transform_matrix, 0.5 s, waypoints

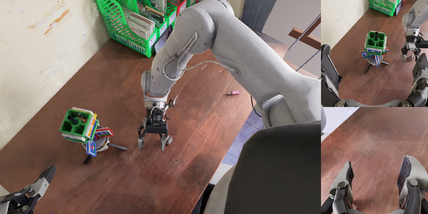R 304 -131 134, -25 90 -36, 96 27 2, 71. L 483 31 504, 25 -88 -41, -96 -29 3, 113. Camera 229 -14 903, 12 -34 -93, -94 -34 0
right matrix: -0.118 0.962 -0.246 0.304 0.337 0.272 0.901 -0.131 0.934 0.023 -0.356 0.134; gripper: 0.071
left matrix: 0.150 -0.956 0.254 0.483 -0.385 -0.293 -0.875 0.031 0.911 0.034 -0.412 0.504; gripper: 0.113

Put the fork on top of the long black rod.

right matrix: 0.020 1.000 0.004 0.299 0.587 -0.015 0.810 -0.247 0.809 -0.014 -0.587 0.107; gripper: 0.072
left matrix: 0.150 -0.956 0.253 0.483 -0.386 -0.292 -0.875 0.031 0.910 0.034 -0.413 0.504
